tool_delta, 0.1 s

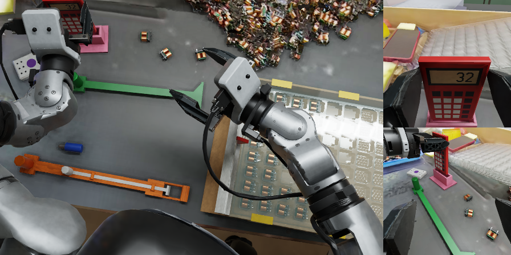R 1 579 222, -79 20 58, 59 2 81, 79. L -206 589 339, -3 16 99, 100 0 3, 62. Camera 724, 0 97 23, 100 0 0

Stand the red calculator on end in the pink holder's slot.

R501496501501501500501 L503504497499508499488
